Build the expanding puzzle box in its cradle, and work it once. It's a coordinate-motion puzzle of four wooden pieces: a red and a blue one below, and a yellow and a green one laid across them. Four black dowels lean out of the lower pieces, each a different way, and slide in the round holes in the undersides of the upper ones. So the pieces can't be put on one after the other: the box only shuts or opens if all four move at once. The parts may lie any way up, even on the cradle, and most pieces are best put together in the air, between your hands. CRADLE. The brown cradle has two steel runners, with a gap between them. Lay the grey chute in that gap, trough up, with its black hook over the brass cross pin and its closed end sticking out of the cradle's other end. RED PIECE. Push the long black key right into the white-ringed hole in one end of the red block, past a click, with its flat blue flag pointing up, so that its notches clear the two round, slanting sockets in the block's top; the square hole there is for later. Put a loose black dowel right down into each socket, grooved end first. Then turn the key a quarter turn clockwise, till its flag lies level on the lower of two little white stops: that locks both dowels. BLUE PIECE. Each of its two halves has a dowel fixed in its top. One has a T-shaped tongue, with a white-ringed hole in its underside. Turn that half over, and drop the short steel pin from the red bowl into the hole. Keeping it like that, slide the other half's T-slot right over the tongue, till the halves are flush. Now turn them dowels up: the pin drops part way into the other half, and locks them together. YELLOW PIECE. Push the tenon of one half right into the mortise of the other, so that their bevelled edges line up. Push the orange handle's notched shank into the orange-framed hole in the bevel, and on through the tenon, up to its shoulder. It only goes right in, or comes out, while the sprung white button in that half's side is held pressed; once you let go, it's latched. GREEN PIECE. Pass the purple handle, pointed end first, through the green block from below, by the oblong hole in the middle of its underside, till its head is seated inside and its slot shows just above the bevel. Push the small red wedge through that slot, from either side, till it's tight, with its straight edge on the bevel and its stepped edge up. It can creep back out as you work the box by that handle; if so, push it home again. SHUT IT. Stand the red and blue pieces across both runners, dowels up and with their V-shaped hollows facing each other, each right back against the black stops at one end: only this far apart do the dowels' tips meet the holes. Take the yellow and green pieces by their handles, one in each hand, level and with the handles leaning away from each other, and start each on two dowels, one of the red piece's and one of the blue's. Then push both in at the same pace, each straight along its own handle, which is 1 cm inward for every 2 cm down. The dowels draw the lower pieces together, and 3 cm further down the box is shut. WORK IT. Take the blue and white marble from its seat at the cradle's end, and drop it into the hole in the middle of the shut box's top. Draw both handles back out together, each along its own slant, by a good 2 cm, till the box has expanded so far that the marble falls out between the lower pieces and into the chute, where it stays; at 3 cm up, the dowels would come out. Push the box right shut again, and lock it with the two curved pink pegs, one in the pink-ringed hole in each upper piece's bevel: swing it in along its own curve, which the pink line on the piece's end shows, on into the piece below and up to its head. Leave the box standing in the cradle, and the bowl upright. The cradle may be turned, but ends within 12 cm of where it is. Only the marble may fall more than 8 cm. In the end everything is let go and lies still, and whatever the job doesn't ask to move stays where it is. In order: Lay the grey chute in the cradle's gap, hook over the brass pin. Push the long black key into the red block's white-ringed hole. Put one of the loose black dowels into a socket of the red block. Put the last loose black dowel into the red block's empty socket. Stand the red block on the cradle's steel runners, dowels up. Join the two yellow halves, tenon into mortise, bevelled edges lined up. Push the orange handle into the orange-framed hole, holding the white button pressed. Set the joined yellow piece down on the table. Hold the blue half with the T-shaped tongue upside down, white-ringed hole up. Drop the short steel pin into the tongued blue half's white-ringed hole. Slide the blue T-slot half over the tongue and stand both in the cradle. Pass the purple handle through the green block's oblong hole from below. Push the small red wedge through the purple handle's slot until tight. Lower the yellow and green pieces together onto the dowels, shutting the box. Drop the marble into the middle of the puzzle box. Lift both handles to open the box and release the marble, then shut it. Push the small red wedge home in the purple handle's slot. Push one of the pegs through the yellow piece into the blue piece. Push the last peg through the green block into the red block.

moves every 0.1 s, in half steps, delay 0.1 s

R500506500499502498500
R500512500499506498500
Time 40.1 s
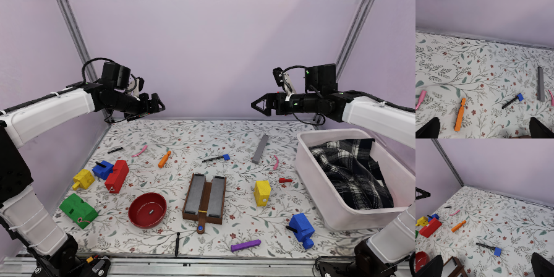C540 R543587398430537561571531564095 L448600404541562567590459483095

R503526501495514496460
R506538503492522493460
R506544506492532491470
R507550508491540489494
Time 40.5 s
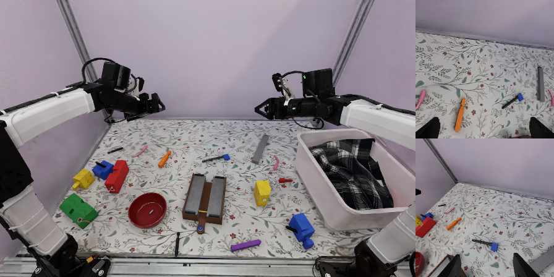C540 R544593399435542563576531558056 L448600404541562567590459483095

R513560511490548487500
R520560516492552486500
R525562520494556485500
R524566523493558483500
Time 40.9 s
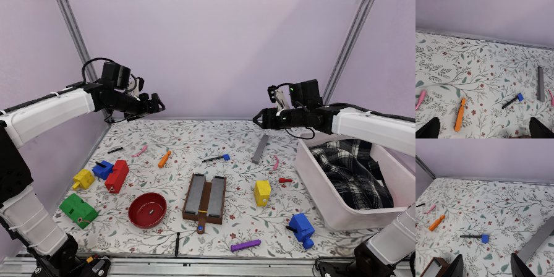C540 R545604398451552570587528540052 L448600404541562567590459483095

R525574525491560484500
R526576522491560484500
R529576518490560483500
R531576515490560483500
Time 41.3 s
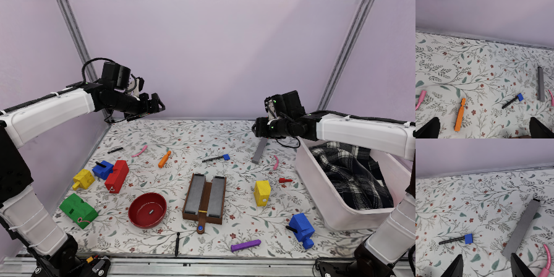C540 R547615400471560575596523519052 L448600404541562567590459483095

R532576512488560482500
R530566513490562483500
R528554517493560483500
R527550515495558482500
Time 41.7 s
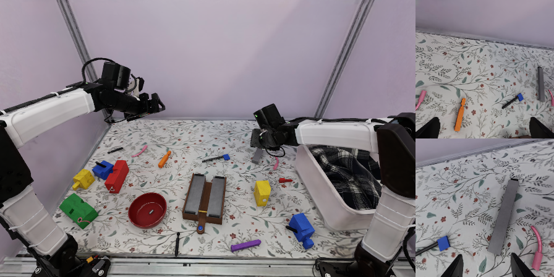C540 R550632401499570572599512489052 L448600404541562567590459483095

R524530510497544486500
R526526510499538487500
R526518510500530488500
R523516517501528490500
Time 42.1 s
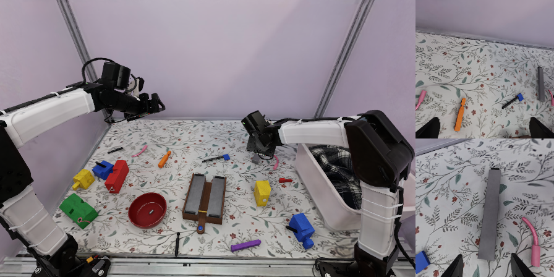C540 R553641403517573567595505470052 L448600404541562567590459483095

R518512515501522490500
R517508514502518492500
R517502514504514491500
R516498516505512493500
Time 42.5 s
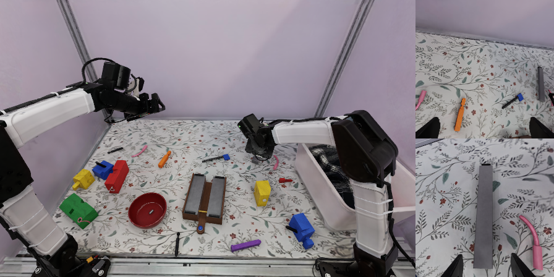C540 R554645404524573564593502463052 L448600404541562567590459483095

R514500517505512493500
R513498516505510493500
R514496517505510493500
R518496520505508493500
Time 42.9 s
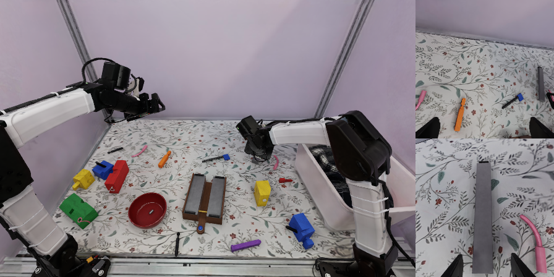C540 R555648404526573563592501460052 L448600404541562567590459483095

R515490519506508494500
R514488517506506494500
R509484516506506494500
R506484515506504494500
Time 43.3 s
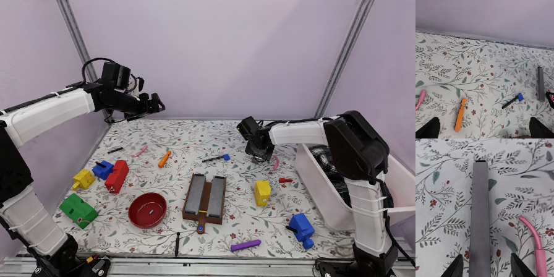C540 R556649405527574562591500459052 L448600404541562567590459483095

R506484515506504494500
R509484511506504494500
R509484511506504494500
R509484511506504494500
R509484511506504494500
R509484511506504494500
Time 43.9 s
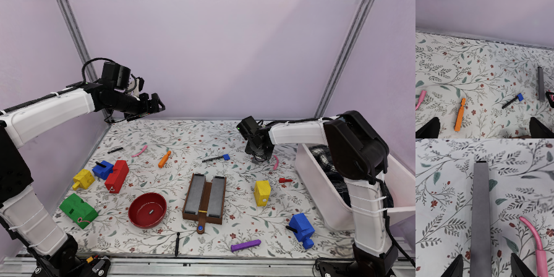C540 R556649405527574562591501459052 L448600404541562567590459483095

R507484512506504494500
R506488510505504497500
R505494504
R504502500
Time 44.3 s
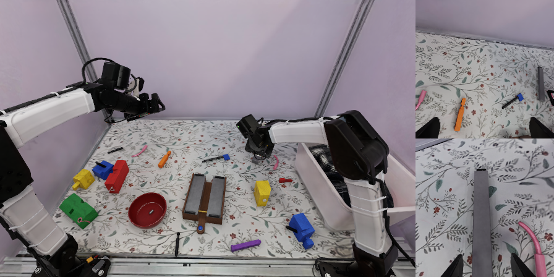C540 R556647407529571564591501458052 L448600404541562567590459483095

hold
hold
hold
hold
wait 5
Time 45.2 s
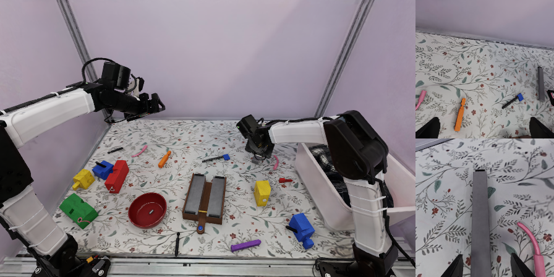C540 R557647407530571564590500457052 L448600404541562567590459483095

hold
R499506503
R497510506497498499500
R497522515
R496530525
R497522523
R496518525
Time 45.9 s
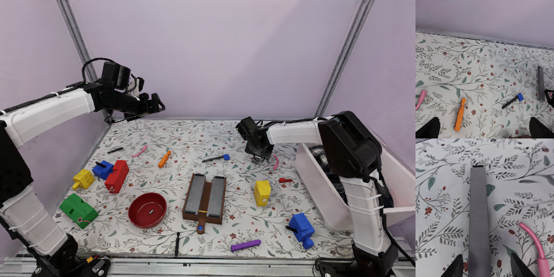C540 R558651408532572562590498456052 L448600404541562567590459483095

R492510527504494503500
R490508531505492504500
R492510530505492504500
R489506522503494505500
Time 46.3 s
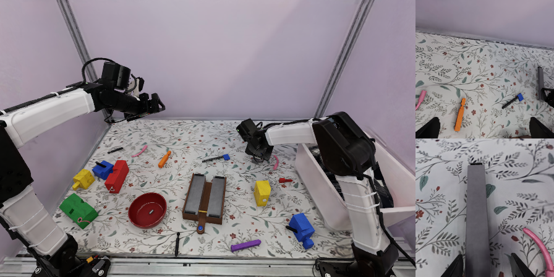C540 R559655411533572561590497456052 L448600404541562567590459483095

R488504520503494505500
R486504519503494505500
R487506521503492505500
R488504520503494505500
